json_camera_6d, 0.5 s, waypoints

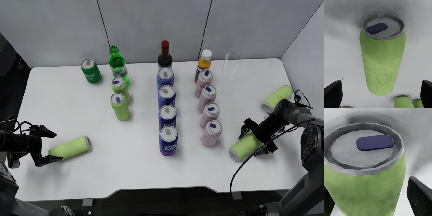R 338 142 875, -28 62 74, 55 73 -40, 75. L -381 139 806, 47 23 85, -38 -82 43, 87. Camera 870, 0 -46 -89
{"right": {"position": [0.338, 0.142, 0.875], "rotation": [0.787, -0.294, 0.543, 0.551, 0.731, -0.403], "gripper": 0.075}, "left": {"position": [-0.381, 0.139, 0.806], "rotation": [-0.800, 0.522, 0.298, -0.376, -0.821, 0.429], "gripper": 0.087}}

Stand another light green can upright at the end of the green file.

{"right": {"position": [0.338, 0.139, 0.877], "rotation": [0.783, -0.307, 0.540, 0.556, 0.735, -0.388], "gripper": 0.042}, "left": {"position": [-0.381, 0.139, 0.806], "rotation": [-0.800, 0.520, 0.299, -0.374, -0.822, 0.429], "gripper": 0.088}}
